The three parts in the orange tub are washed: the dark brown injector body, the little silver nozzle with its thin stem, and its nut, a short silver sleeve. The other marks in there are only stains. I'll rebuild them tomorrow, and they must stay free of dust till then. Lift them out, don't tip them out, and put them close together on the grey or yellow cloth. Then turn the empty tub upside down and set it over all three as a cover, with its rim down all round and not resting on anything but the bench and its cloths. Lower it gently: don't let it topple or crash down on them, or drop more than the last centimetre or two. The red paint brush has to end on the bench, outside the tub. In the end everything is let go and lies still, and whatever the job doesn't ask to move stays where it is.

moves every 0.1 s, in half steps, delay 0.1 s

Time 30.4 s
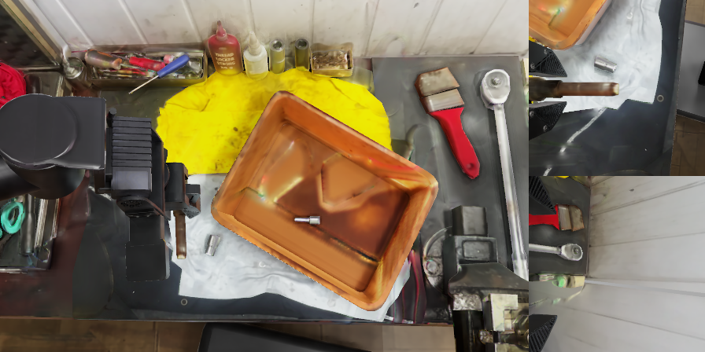C573 R605664310497555583600498504103e577659191 L454697290500600500400500493028e381601263

L502526498
L499532496
L499532496
L499530496
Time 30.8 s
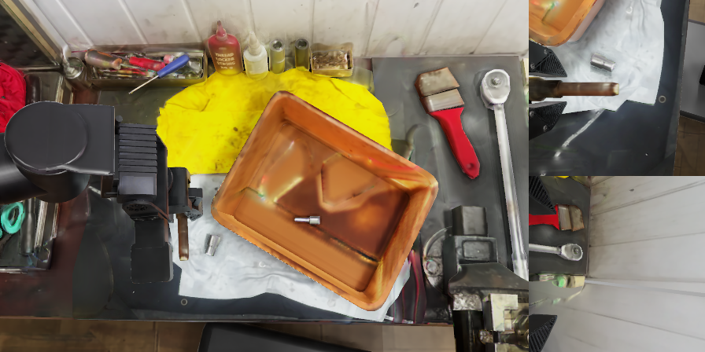C573 R605664310497555583600498504103e577659191 L454702290500600500400500493028e382603264

L499530496
L499530496
L499530496
L499530496
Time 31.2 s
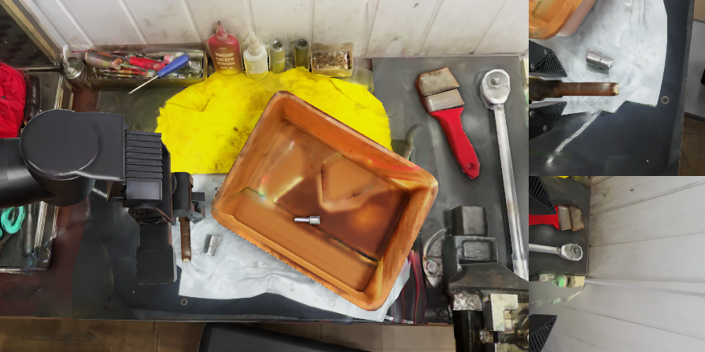C573 R605664310497555583600498504103e577659191 L454708291500600500400500493028e383605265

L499530496
L499530496
L501524496
L501520496
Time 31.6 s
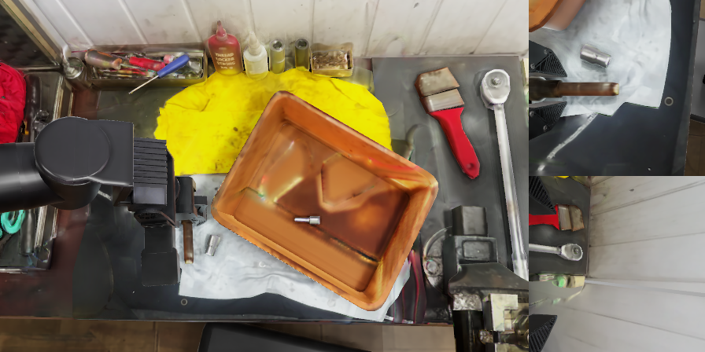C573 R605664310497555583600498504103e577659191 L454713291500600500400500493028e384607266

L502510498500502500514
L500504498500500500513
L500500498498500500511
L499500496498500500505
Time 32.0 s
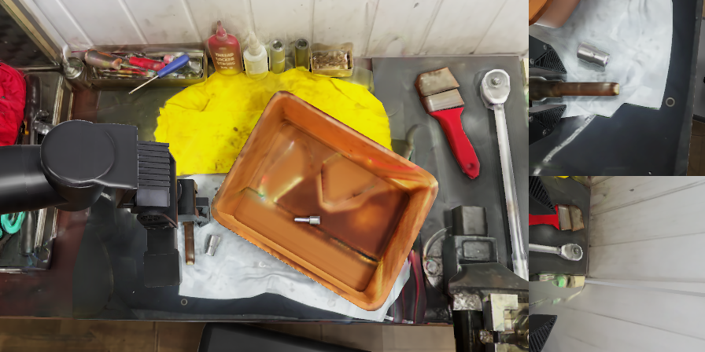C573 R605664310497555583600498504103e577659191 L454715290500600500400500493038e385608267

hold
hold
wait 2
L500472500
L500442500
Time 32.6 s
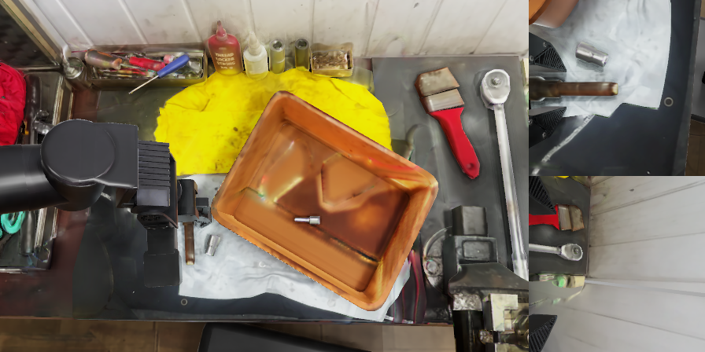C573 R605664310497555583600498504103e577659191 L454714290499600499400499493040e385607266

L503408506
L501390506
L502400510504500497495
L502418510504500497495
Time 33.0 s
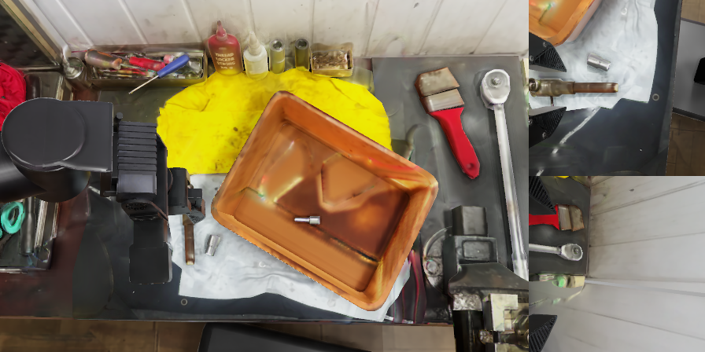C573 R605664310497555583600498504103e577659191 L454699289499600498400499493040e381602264

L499456506
L501484506
hold
hold
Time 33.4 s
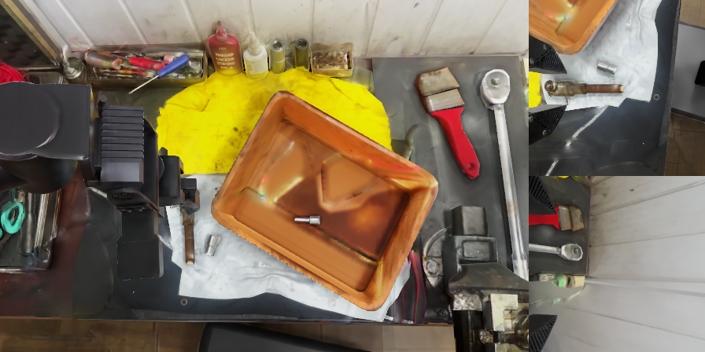C573 R605664310497555583600498504103e577659191 L455689290500600500400500493036e380599262

hold
L509500503502504498500e503500504
L533502513505514493500e513504518
L567506525510528488500e529508538
L597508533515542483500e546510555
L622506528517554479500e560508567
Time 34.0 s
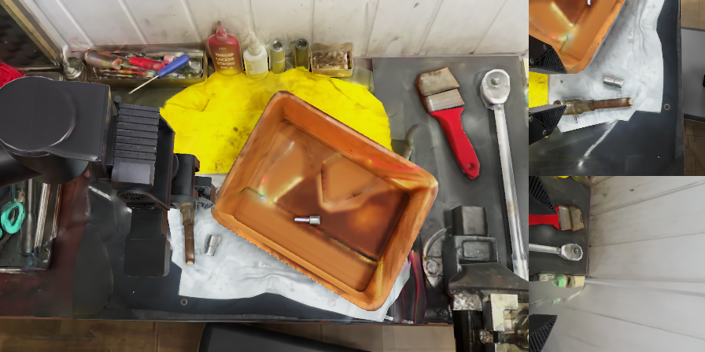C573 R605664310497555583600498504103e577659191 L464690294507600505401507508036e384599267

L639504517517564479500e578504576
L644504502517572481500e592500580
L637508485514580486500e606494578
L621512472511582494500e620486573
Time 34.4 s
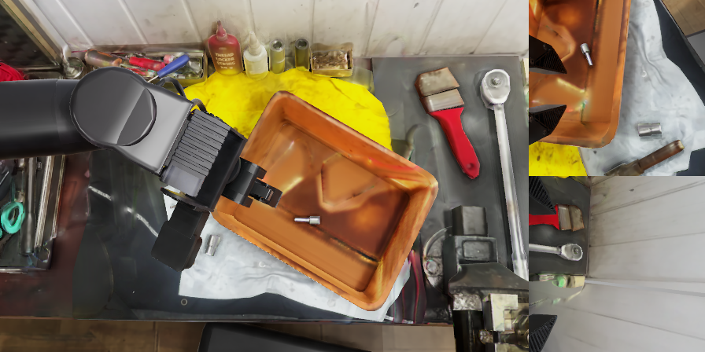C573 R605664310497555583600498504103e577659191 L488690297524597510414517547036e396600280

L600514467510582500500e628480564
L577518465508580509500e630474551
L548520472507574517500e632470539
L528516483508568523500e626468526
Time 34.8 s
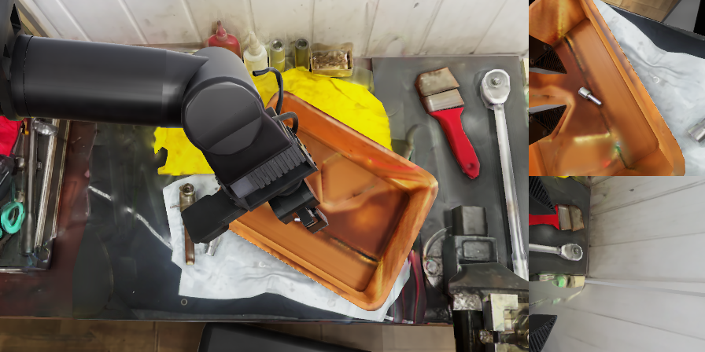C573 R605664310497555583600498504103e577659191 L509694289526596498461512591036e423596293

L510512496511558527500e616468513
L503506506511546527500e602470505
L496502511508536525500e583474498
L496498513507524519500e562480496
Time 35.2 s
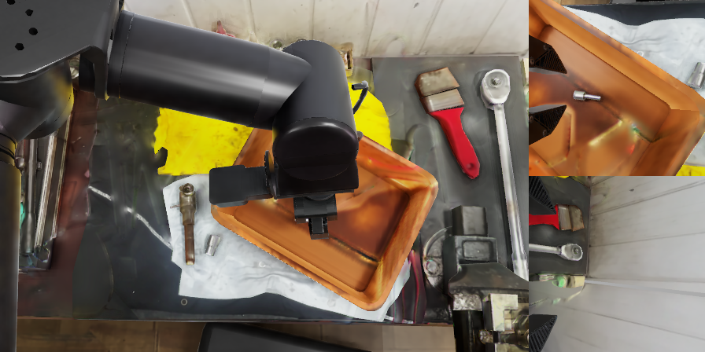C573 R605664310497555583600498504103e577659191 L510697288507600497498503600036e444591296

L497498509506514511500e536488496
L499500504503506506500e514494498
hold
hold
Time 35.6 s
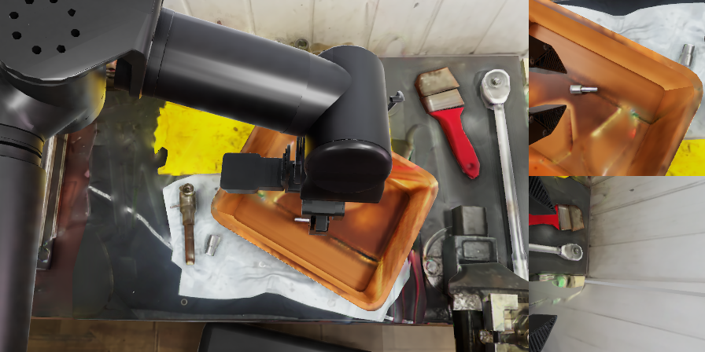C573 R605664310497555583600498504103e577659191 L510696290500600500507500600036e452589295

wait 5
L498512500
L498524500
L500532498
L501532496
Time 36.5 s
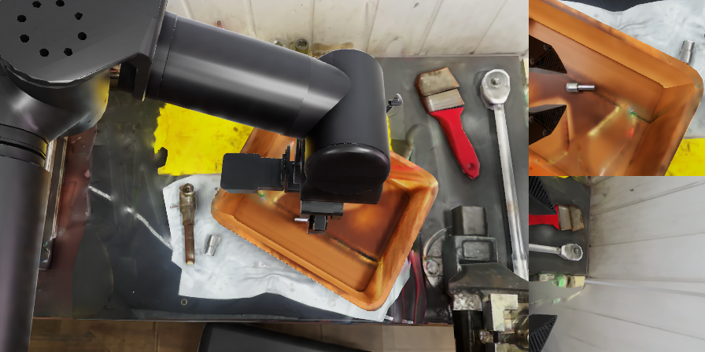C573 R605664310497555583600498504103e577659191 L509699291499600500507500600036e452590295

L501532496
L501532494
L499532494
L499532496
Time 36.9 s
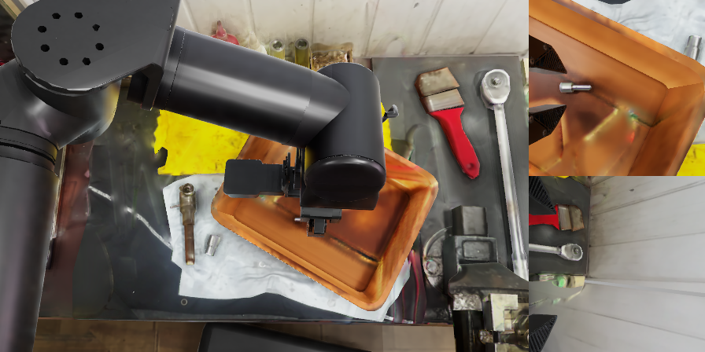C573 R605664310497555583600498504103e577659191 L509704291499600500507500600036e453593295

L499532496
L501532496e497534496
L501524494e495530497
L502520489
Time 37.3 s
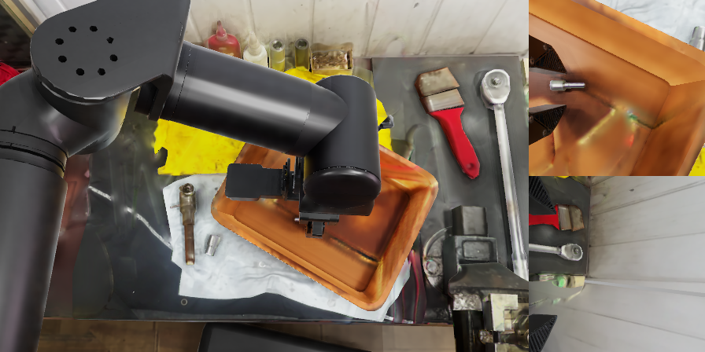C573 R605664310497555583600498504103e577659191 L509710291499600501507499600036e454598295

L502520498
L502514498500498498464
L499506496498498498464
L500502498498500500473
